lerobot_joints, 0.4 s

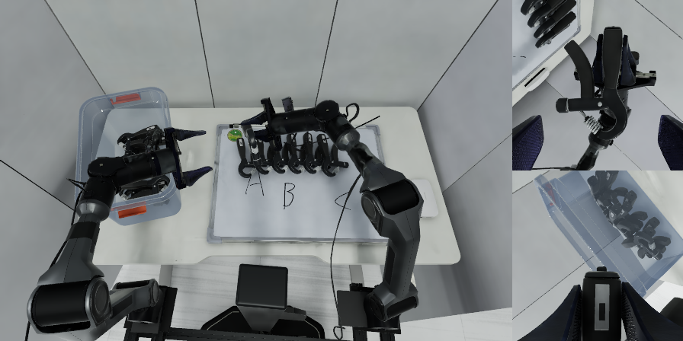R joints 24 119 -101 70 58 30, 418 48 262, 12 91 -40, -55 -27 -79, 28. L joints 9 72 -50 -79 63 -29, 306 152 321, 49 -82 -30, 67 13 73, 83. Camera -89 6 961, 47 2 -88, 3 -100 -1
{"right_j1.pos": 24.1, "right_j2.pos": 118.7, "right_j3.pos": -101.1, "right_j4.pos": 69.7, "right_j5.pos": 58.1, "right_j6.pos": 29.9, "right_grip.pos": 28, "left_j1.pos": 8.9, "left_j2.pos": 72.2, "left_j3.pos": -50.5, "left_j4.pos": -78.9, "left_j5.pos": 63.3, "left_j6.pos": -28.9, "left_grip.pos": 83}

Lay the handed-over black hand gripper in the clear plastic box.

{"right_j1.pos": 27.0, "right_j2.pos": 120.3, "right_j3.pos": -104.3, "right_j4.pos": 75.3, "right_j5.pos": 60.8, "right_j6.pos": 34.9, "right_grip.pos": 0, "left_j1.pos": 8.4, "left_j2.pos": 71.4, "left_j3.pos": -50.2, "left_j4.pos": -80.8, "left_j5.pos": 63.0, "left_j6.pos": -27.6, "left_grip.pos": 84}
